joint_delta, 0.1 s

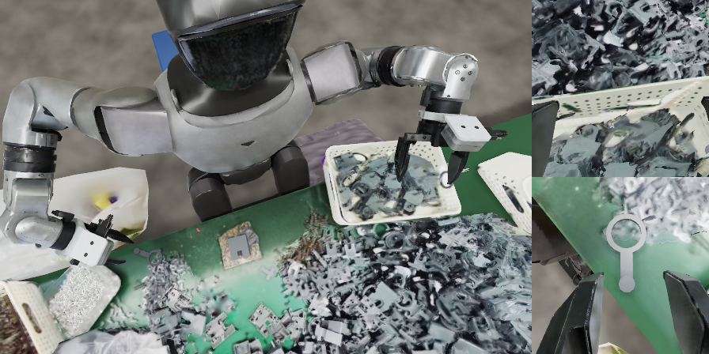R joints 44 -52 -32 -9 18 2 66, 102 -294 59, 36 44 -82, 77 -64 -1, 34. L joints 17 40 69 -48 -15 75 -80, 169 271 175, 74 -33 -58, -38 -93 4, 81. Camera 211 -34 668, -26 9 -96, 32 95 0

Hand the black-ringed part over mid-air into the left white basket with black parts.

R452527562556455460480499
